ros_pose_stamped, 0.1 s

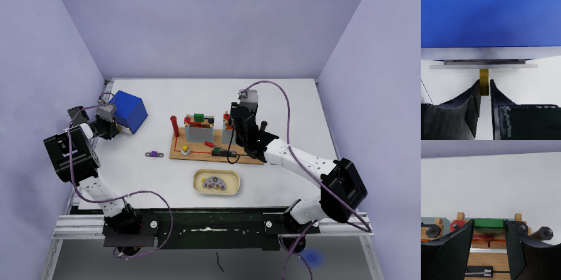R 376 -113 225, 96 -6 -26, -6 -100 -2, 40. L 410 435 43, 69 -32 -65, -42 -91 0, 11. Camera -167 9 942, 50 -1 -86, 0 -100 0
right_pose: {position: {x: 0.3757, y: -0.1132, z: 0.2248}, orientation: {x: 0.794, y: -0.032, z: 0.607, w: 0.011}}
right_gripper: {position: 0.0399}
left_pose: {position: {x: 0.4104, y: 0.4345, z: 0.0426}, orientation: {x: 0.886, y: -0.193, z: 0.411, w: 0.092}}
left_gripper: {position: 0.0111}

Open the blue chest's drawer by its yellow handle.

right_pose: {position: {x: 0.3726, y: -0.1153, z: 0.2302}, orientation: {x: 0.783, y: -0.042, z: 0.620, w: -0.003}}
right_gripper: {position: 0.0259}
left_pose: {position: {x: 0.3733, y: 0.4493, z: 0.0418}, orientation: {x: 0.889, y: -0.186, z: 0.409, w: 0.088}}
left_gripper: {position: 0.0000}
